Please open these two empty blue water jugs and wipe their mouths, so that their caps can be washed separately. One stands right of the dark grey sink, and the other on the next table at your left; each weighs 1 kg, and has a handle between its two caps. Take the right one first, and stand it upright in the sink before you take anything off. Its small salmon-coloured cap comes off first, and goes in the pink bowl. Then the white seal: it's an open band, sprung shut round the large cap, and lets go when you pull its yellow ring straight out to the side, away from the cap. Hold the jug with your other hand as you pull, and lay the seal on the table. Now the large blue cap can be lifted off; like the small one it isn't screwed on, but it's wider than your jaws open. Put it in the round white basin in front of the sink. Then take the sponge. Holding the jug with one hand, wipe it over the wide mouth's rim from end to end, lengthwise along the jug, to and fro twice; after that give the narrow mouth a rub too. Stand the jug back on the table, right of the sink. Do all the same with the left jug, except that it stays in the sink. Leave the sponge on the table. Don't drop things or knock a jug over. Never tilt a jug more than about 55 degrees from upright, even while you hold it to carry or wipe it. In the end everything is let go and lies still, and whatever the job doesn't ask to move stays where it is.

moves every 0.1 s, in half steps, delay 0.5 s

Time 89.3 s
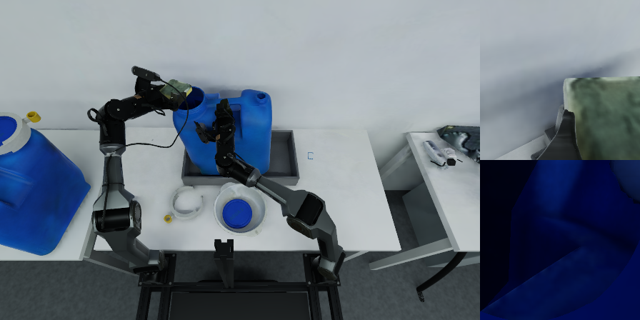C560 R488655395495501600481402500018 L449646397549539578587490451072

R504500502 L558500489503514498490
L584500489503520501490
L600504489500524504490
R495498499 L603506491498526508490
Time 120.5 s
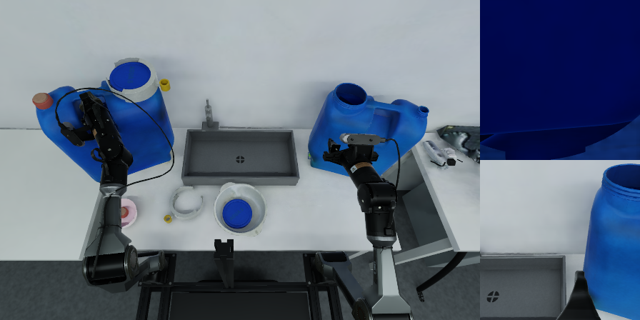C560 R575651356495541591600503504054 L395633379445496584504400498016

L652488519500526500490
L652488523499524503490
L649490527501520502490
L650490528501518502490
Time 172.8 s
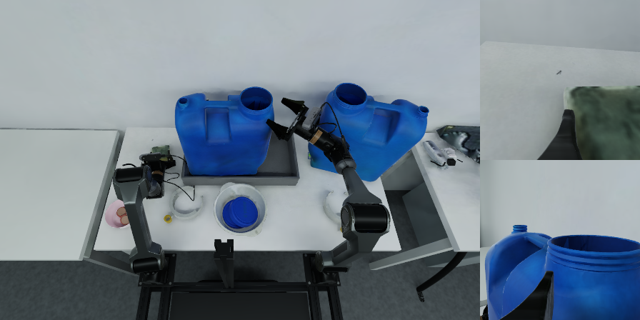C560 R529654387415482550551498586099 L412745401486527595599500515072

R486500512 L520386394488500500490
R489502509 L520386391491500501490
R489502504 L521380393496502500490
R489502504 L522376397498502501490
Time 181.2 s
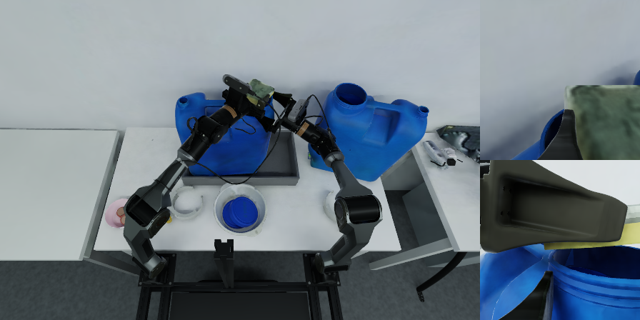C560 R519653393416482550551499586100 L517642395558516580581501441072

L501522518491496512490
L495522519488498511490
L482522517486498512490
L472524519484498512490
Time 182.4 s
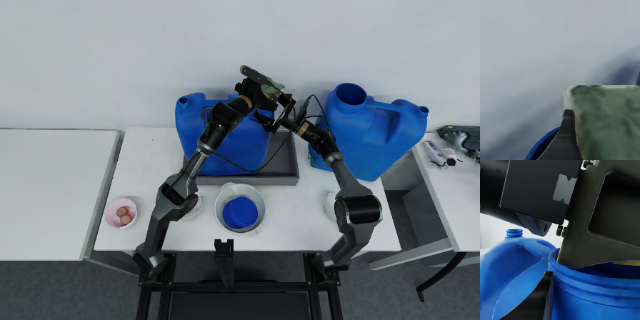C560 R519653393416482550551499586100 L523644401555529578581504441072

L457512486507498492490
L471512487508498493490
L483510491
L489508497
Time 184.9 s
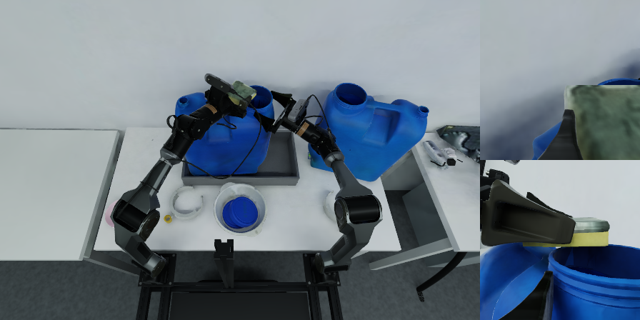C560 R519653393416482550551499586100 L502645396556523579581500442072

L377482491500464500490
L368486488500462500490
L373490488500464500490
L380490489500464500490
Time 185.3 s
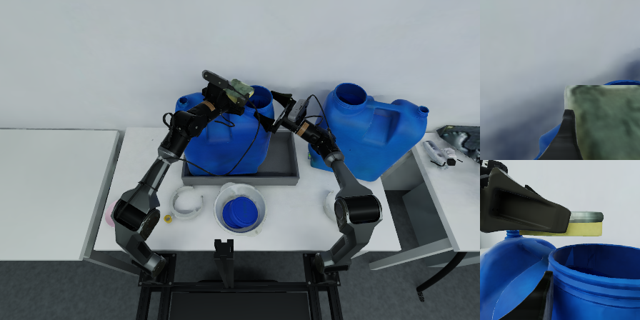C560 R519653393416482550551499586100 L499642396554526580583500444072

L407498491500472500490
L430502492502480499490
L462514494502488499490
L482520497503494498490
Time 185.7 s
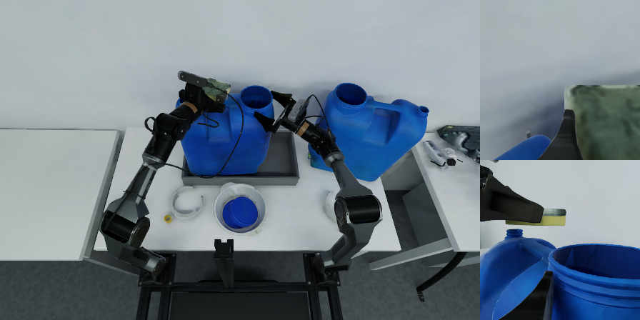C560 R519653393416482550551499586100 L479641395537528589592501462072

L496514498505498497490
L499510498505500497490
L489510497
L477508497
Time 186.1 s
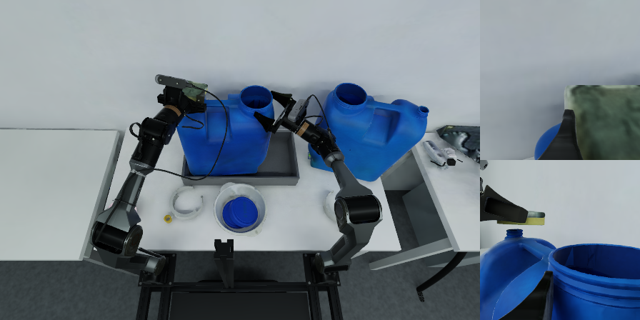C560 R519653393416482550551499586100 L463643394522530593597501476072

L459508496
L447512496
L451512496
L459512496
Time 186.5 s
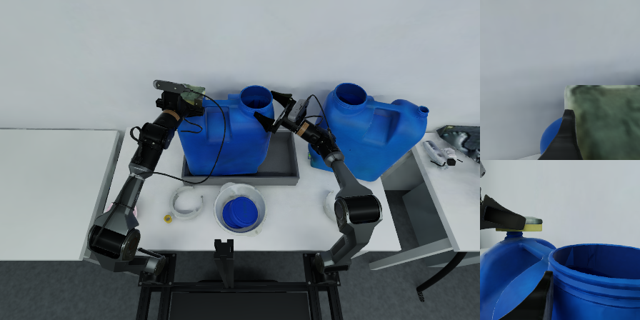C560 R519653393416482550551499586100 L462645394521528594597501478072

L489512497
L514512501
L540510502
L556508505
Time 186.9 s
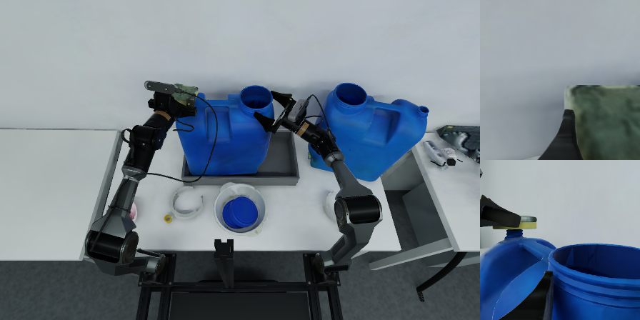C560 R519653393415482550551499586100 L455645393521527594598500478072

L565508504
L562510508
L531510505
L504510502
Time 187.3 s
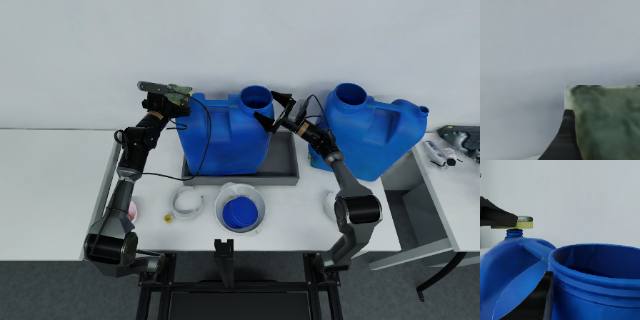C560 R519653393415482550551499586100 L452645393520527594598500479072

L479510500
L464510498
L457510497
L457512497
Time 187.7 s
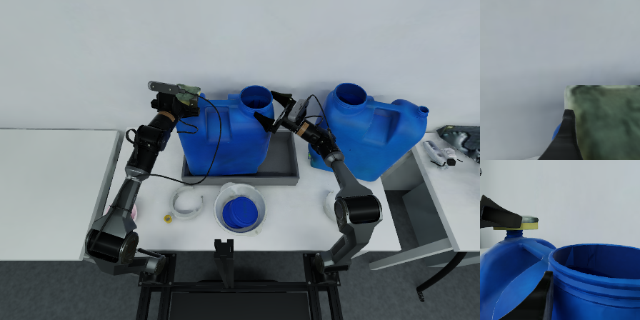C560 R519653393415482550551499586100 L459645393519527594598501480072

L475512496
L489512497
L498512497
L499510498
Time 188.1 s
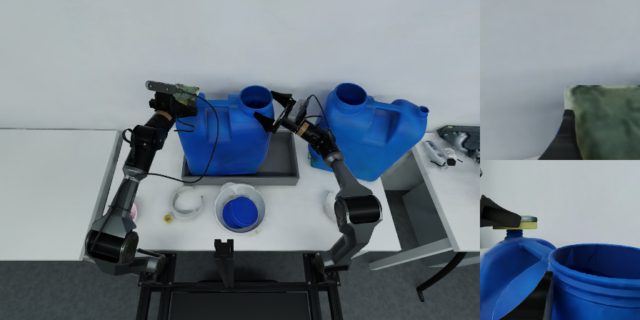C560 R519653393415482550551499586100 L456645393521527594598500478072

L499510498
L499510498
L499510498
L499508498
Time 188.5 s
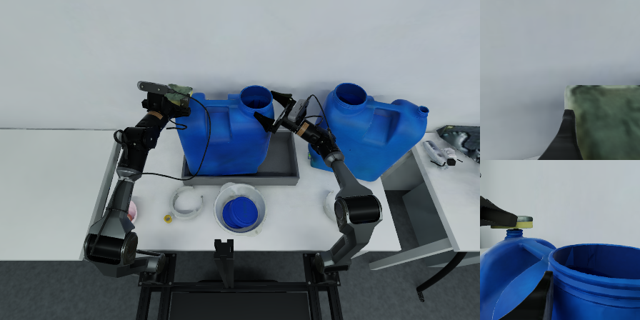C560 R519653393415482550551499586100 L452645393521527594598500478072

L500508500
L500508500
L500506500
L500506500
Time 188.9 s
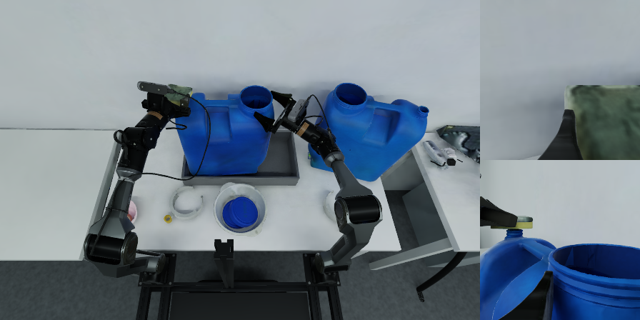C560 R519653393415482550551498586100 L452645393521527594598500478072

L500506500
L500504500
L500506500
L500504500
L500504500
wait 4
L500490500
L500476500
L489458493501496502490
L477444488503492501490
L442454471504482500490
L409456455509472499490
R500502500500500500514 L384470443513464502490
L373482437515460503490
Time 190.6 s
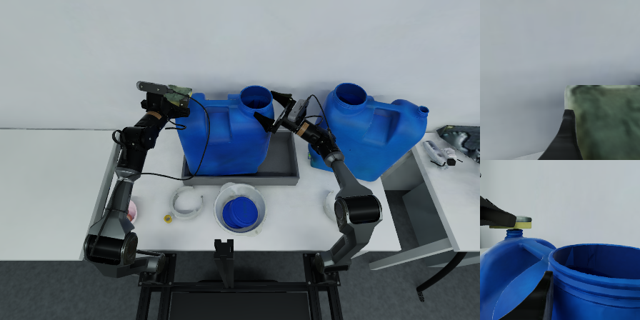C560 R519653393415482550551498586100 L451645392521529593598500478072

R512502493 L395524450517466502490
R522502485 L420552465521472500490
R554502466504506500500 L451582487525482499490
R585504451504510500500 L468596500525488499490
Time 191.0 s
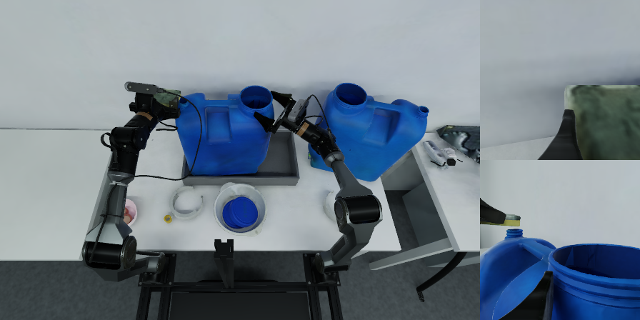C560 R519653393415482550551498586100 L441644387511534593599502488072

R591502445512534497500 L476604511528494500490
R586488448520558495500 L480604516528494500490
R581482453524578489500 L478602529525496499490
R579484457518586483500 L477608544521496500490
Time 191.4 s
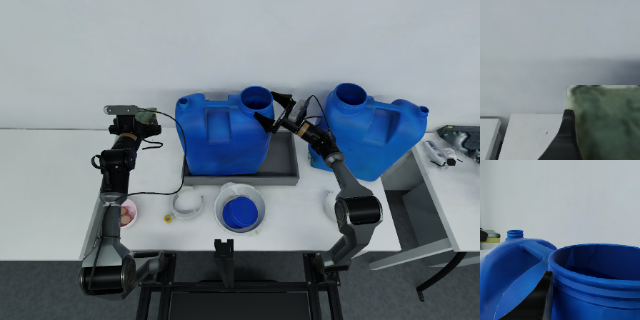C560 R520653392415482550551502586100 L423658378492537592600505507072

R580490451507580475500 L483604554518496499490
R585496446496572472500 L487596558518498499490
R586502437482556469500 L487588565518498499490
R583508429470540469500 L488586572518498499490
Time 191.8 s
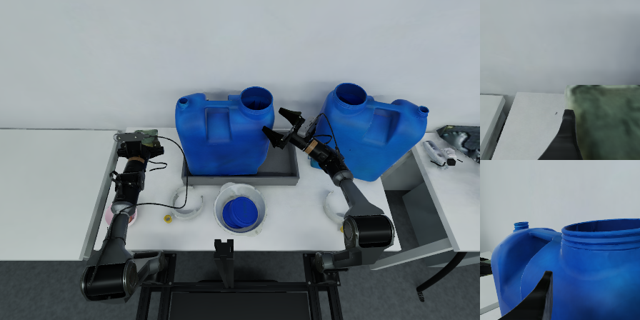C560 R528658381422484561560510580100 L418685377487536592599505512072

R577512425462526471500 L490582582521500500490
R570512425461518472500 L490580591523500500490
R556502442472512475500 L491554588528500500490
R546494455481506479500 L493532583532500503490
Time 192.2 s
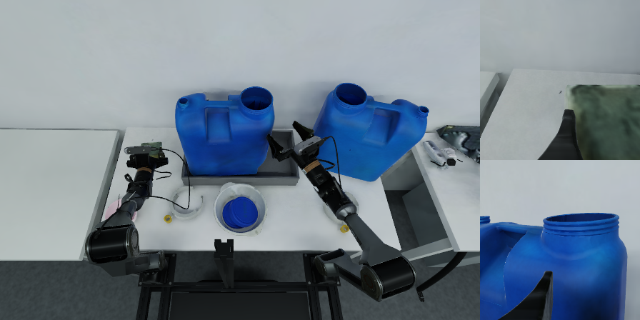C560 R535659370447492585584506553100 L415711382485538591599505514072

R532486475494502482500 L496512565531500501490
R524480489504500484500 L498502552528500500490
R521474497511502487500 L499496542526500501490
R522472501514502488500 L500496539523500500490
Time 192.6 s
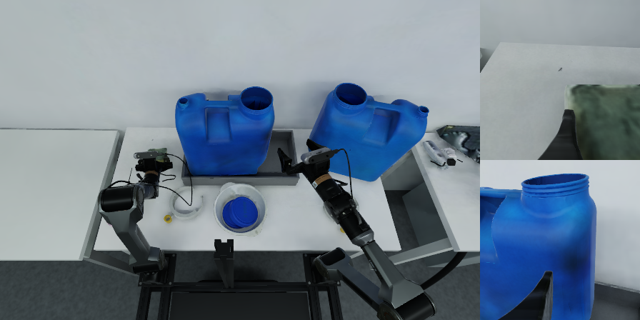C560 R544663358459518589591509540100 L413734390486541590599505514072

R522470501514504488500 L500494537522500501490
R523470500514504488500 L501500534519500501490
R519476501512502489500 L502496527516500500490
R513486502509502488500 L503492521513500499490
